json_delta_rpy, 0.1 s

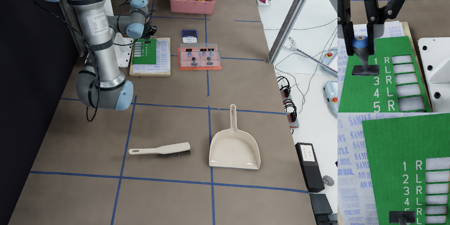R 228 10 120, 3 36 -93, -100 -2 -3, 23. L 181 100 69, 0 -68 -74, -100 2 -1, 0. Camera 417 -1132 1000, -3 57 -82, 100 6 1

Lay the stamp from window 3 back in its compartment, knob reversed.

{"right": {"position": {"x": 27.4, "y": 3.3, "z": 8.0}, "rotation": {"roll": 4.4, "pitch": -0.1, "yaw": -1.5}, "grip": 0.00}, "left": {"position": {"x": 26.5, "y": 2.1, "z": 11.3}, "rotation": {"roll": -0.7, "pitch": -0.8, "yaw": 0.0}, "grip": 0.34}}
